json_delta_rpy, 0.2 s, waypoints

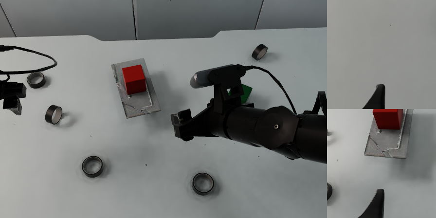R 340 -78 163, 61 42 -67, 38 -90 -22, 81. L 381 321 161, 17 4 -99, 4 -100 -3, 82. Camera 8 7 667, 57 -4 -82, -7 -100 0

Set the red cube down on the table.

{"right": {"position": {"x": 56.2, "y": 53.5, "z": -17.1}, "rotation": {"roll": -3.3, "pitch": -8.5, "yaw": -3.7}, "grip": 0.76}, "left": {"position": {"x": 71.4, "y": -0.3, "z": -33.1}, "rotation": {"roll": -0.2, "pitch": -0.7, "yaw": 0.3}, "grip": 0.77}}
